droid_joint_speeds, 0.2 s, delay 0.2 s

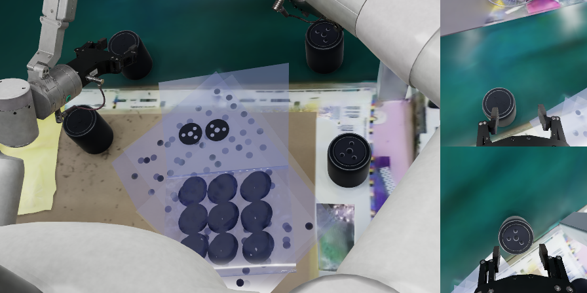R joints 76 30 -85 -71 148 12 -80, 563 -189 142, 28 -18 -94, -54 -84 0, 56. L joints -1 13 8 -112 -10 53 -7, 508 173 144, 80 -23 -55, -27 -96 0, 58. Camera 12 -212 856, 39 22 -90, 10 -98 -19

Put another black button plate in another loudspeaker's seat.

[-0.01, -0.01, 0.00, 0.01, 0.00, 0.00, 0.00, 0.19, -0.61, 0.86, 0.99, 0.12, -2.92, 0.03, 2.32, 0.21]
